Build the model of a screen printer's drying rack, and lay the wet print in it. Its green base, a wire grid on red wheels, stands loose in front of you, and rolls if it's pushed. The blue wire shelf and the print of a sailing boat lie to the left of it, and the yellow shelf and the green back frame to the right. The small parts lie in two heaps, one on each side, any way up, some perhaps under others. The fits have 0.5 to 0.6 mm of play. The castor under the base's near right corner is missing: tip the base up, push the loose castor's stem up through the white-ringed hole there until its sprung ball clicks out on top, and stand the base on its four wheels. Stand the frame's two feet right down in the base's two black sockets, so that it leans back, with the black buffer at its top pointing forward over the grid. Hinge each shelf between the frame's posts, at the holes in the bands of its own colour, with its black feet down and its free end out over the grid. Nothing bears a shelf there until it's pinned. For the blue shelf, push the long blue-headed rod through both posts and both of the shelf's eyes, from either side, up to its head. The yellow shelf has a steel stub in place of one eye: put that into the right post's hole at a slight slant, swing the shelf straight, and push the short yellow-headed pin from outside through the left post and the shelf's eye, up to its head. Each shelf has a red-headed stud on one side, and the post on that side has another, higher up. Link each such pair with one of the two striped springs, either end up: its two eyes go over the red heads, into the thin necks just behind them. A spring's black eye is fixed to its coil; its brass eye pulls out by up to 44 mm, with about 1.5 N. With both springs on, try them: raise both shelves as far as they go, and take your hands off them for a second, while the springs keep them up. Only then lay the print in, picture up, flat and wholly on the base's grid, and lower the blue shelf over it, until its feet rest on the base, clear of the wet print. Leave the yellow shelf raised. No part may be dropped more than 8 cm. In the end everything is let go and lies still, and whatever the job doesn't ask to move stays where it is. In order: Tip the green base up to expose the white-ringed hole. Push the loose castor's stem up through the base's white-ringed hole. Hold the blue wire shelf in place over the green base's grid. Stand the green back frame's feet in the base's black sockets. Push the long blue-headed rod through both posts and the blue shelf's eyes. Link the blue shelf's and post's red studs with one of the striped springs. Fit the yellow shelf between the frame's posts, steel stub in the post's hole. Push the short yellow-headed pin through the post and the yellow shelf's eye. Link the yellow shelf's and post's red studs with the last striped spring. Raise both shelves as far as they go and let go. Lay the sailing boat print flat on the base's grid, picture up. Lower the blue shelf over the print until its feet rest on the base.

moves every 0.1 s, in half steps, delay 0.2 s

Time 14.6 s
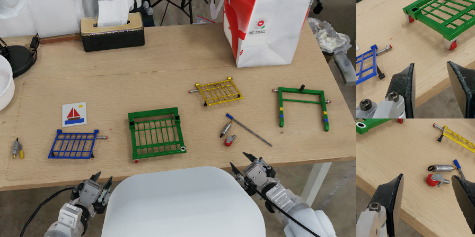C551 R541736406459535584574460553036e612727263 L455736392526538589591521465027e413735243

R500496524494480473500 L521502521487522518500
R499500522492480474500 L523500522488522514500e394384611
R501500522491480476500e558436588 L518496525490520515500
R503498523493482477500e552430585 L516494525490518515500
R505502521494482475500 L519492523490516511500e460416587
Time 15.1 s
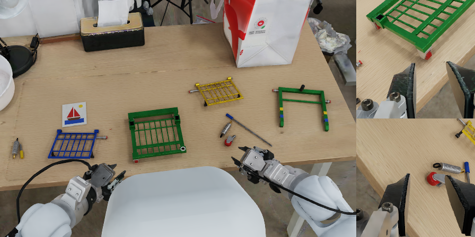C551 R541737410454552572553451569029e626717284 L463736397538551577581522445026e378711269

R501502520491482476500 L514492526492516511500
R503498523493484477500 L514492524492516511500
R503494523495484477500 L517492523493514509500
R503496521493484479500e508456568 L517490523493514509500
R503496523493486481500e500466565 L519494521491514509500e498436564
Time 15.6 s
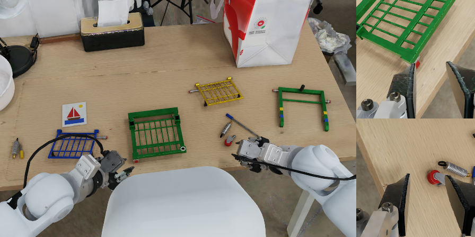C551 R541738414455566560531448580029e634703303 L469736401544562565570522432026e370693289

R504494525495488481500 L519492521493514507500
R501494522497486481500 L517492521495514507500
R499494522494486483500 L517494519493512507500e508448552
R497494520494486483500 L520494517493512507500e512446554
R497492522494486483500 L519492519493512507500
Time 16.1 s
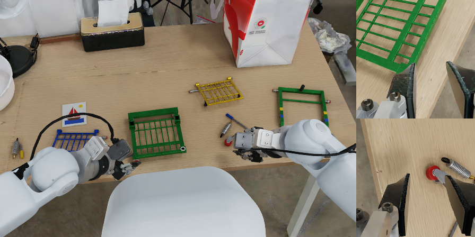C551 R542739417460577550510450586029e633697317 L474736405548570554559519422026e371680303

R495494519494486485500 L518496517493512507500
R495494519496488485500 L518496517493512505500
R497496518496488485500 L518496515493512505500
R496498516494488485500 L516498517493512507500e522454544
R498498516494488485500 L516498515493510507500e522450542
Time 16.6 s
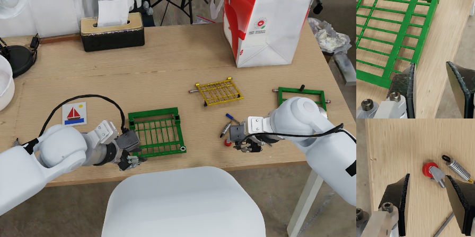C551 R542739420467585541492455589029e628696330 L479736408550575543550516415026e374670315

R496496516494486485500 L514496514495510505500
R498498516494488485500 L516496513495510505500
R496498516496488485500e484464540 L514498514493510505500e527456538
R496498514496488487500e488458539 L516498515493510505500e532446539
R502496516496490485500 L512498516495510507500
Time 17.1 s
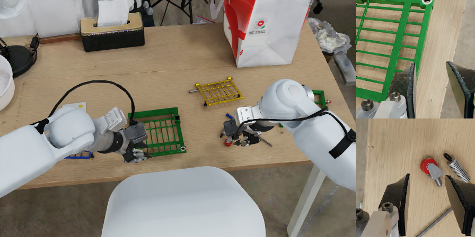C551 R542740423475591533478461590029e623695340 L482736410550580535542513410026e379663323

R502498516494490485500 L514498512495510507500
R496500514494490487500 L514498512495510505500
R496498514496490487500e485456532 L514498512495510505500e538448532
R498498512496490487500e487448530 L512498512495508505500e540440530
R504496515496490485500 L508498513495508507500
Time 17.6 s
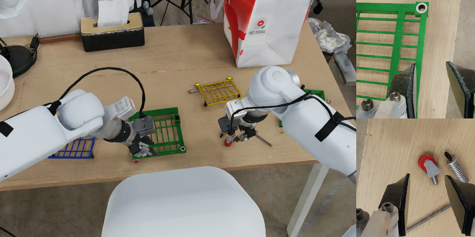C551 R541740426484595526464470588029e618688349 L486736413549584524532508406026e386654332

R502496514496490487500 L510498512495508505500
R498500512496490487500e477462529 L512500512495508503500
R500500512496490487500e480454527 L513498510495508503500e543456525
R502496514496490487500 L510500512495508505500e549450526
R500496512496492487500 L508498511495508507500
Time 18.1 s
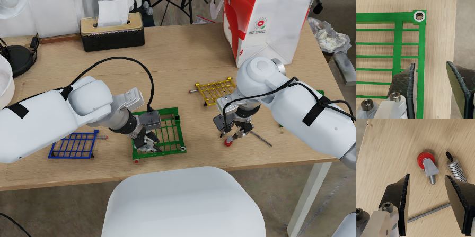C551 R541741428492598520453478585029e613679356 L489736415548586516525504403026e394646338

R499500510496492487500 L512498512495508505500
R499500510496490489500e479456521 L512500512495508505500
R500498510496492489500e479452519 L512500512495508505500e545474521
R504496515498492488500 L507500507498506502500e536472514
R500498512498492488500 L499500504
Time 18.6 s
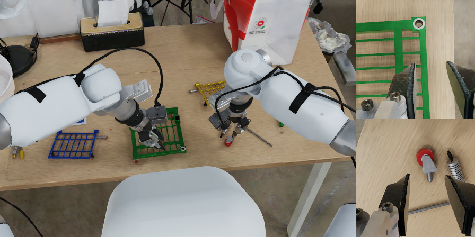C551 R541741430501599516444487582029e608672361 L492736417546589508518500402026e404639344

R500500510496492487500 L496500501
R500500510496490489500e471456518
R500498510496492489500e471454516 Le514480500
R504496515498492488500 Le516478500
R500496510499494492500 L497500504
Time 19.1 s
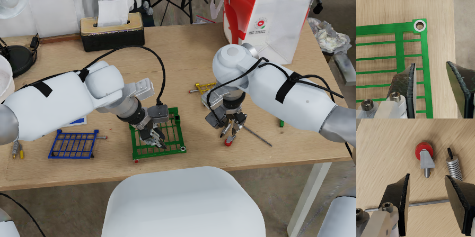C551 R541741432509599513437496578029e602664366 L493736417545589507516499401026e408636345

R501498504
R504498501
hold
hold
hold
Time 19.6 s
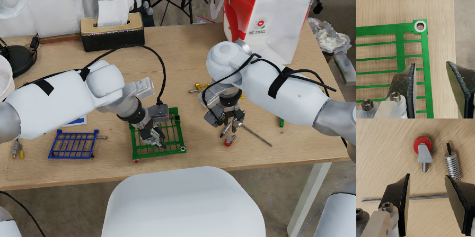C551 R541741433513598512434499575029e598661367 L493736418545589507516500401026e409634345

hold
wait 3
R503522505 L508518501
R505544507 L516538504
R504538503 L514536498
R502534500e491480503 L513534496
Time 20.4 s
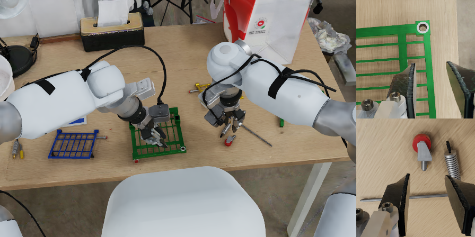C551 R542742434513598513434499575029e598661367 L494738419545589508517500401026e410634346

R499532504e489472504 L514530500500498500500
R509526507 L514530498e516508513
R503522507500502500500 L513526496e517506511
R499522504 L506524499
R500522500e489480504 L506520499
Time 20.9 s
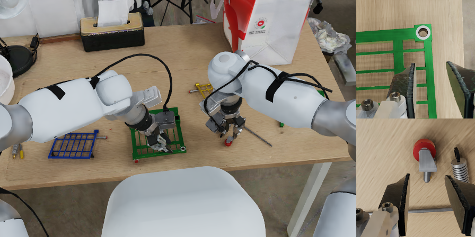C551 R543750435513598512435499576029e597659368 L497745419545589508517500401026e413637349

R500520500e487472504 L507520497
R503510505 L507518497
R501512504 L507518497
R498512502 L507514497
R498510500e489486504 L505510497
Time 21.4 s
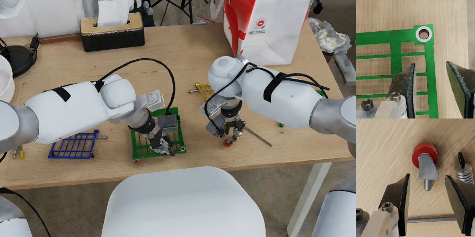C551 R544755435513598512435500576029e596657368 L498748419545589508517500401026e415639350

R498508502e487480504 L502508498
R501502504500500498470 L502508498498500500474
R499500504500500498470 L500506498498500502474
R496500501500500500480 L501504496498500502483
R498500500500500500483 L501504496498500500493
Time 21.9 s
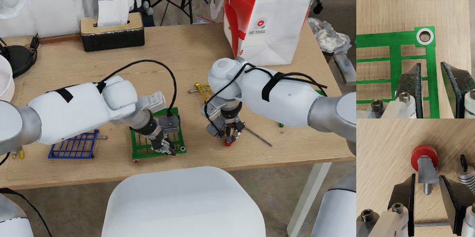C551 R544757435514598512435500576019e594655369 L499750420545589508517500401012e415640351

R498500500500500500483 L501504496498500500493
R498500500500500500483 L501504496498500500493
L501504496
L501504496
L501504496
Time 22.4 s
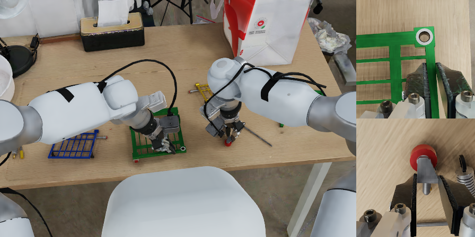C551 R544757436514598512435500576018e594655369 L499750420545589508517500402008e416640351

L501504496
L501504496
L501504496
L501504496
L501502496
R498476500502498500490 L501502496
R496454499504496501490 L501504496
R490452499510488498490 L501504496
R484464498515480496490 L499502496
R477482490519472497490e514466486 L498502498
R477490488521468495490e517468484
R478492485521468493490
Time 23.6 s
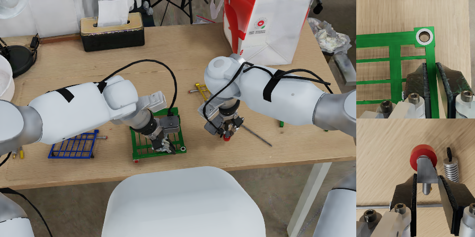C551 R542749436514597519429497571018e596650367 L499750420545589508517500402008e416640351

R474494486521468495490
R474496486521468495490
R476496484521468495490
R474494484521468495490
R476494484521468495490
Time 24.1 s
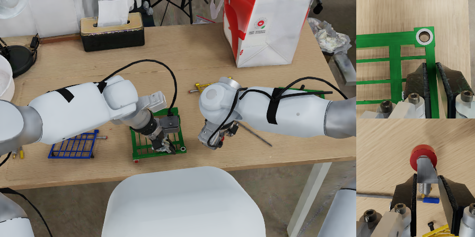C551 R535747434510590544411488544018e600645364 L499750420545589507517500402008e416640351

R474496484521468495490
R476496482519468495490
R476496482519468495490
R476496484521470495490e520510489 L498500498
R476498484521470495490e520512491 L496490499501500490493
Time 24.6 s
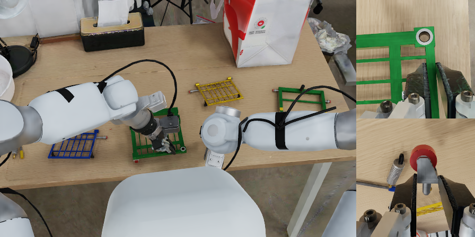C551 R529745433498579562402487515018e604644361 L499750419545589507517500402008e415640351

R475502480519468495490 L494482499505500483493
R477502480519470495490 L486468502506498473493
R476500482519470495490 L481456507507498467493
R476498484519470495490 L474454508507498465493
R478498485521470495490 L472456508508496463493
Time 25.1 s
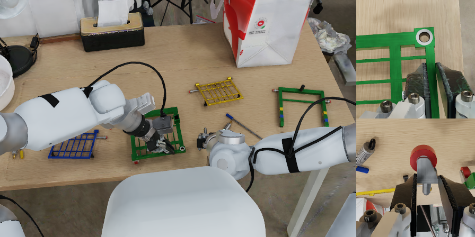C551 R522743431483565574402491485018e607645359 L498747418557582509516499401008e408643347

R478498485521470495490 L471456506508496463493
R480500483519470495490 L467458505508496463493
R480498487519470495490e518512489 L465462505508496463493e444554457
R480498487519470495490e518514491 L463464506508496463493e449558460
R482502485519470493490 L474476508506496477493
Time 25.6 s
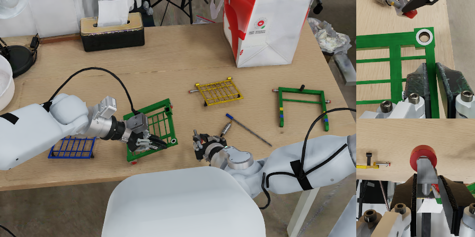C551 R515740428464551578410502457018e610645357 L493737417580559512516499401008e393651338

R482502487521472493490 L486490512503496492493
R481500491521472495490 L497492510
R479502489519470495490 L497492510
R483502491519470495490 L497492510
R485500494521472493490e513518492 L497492510
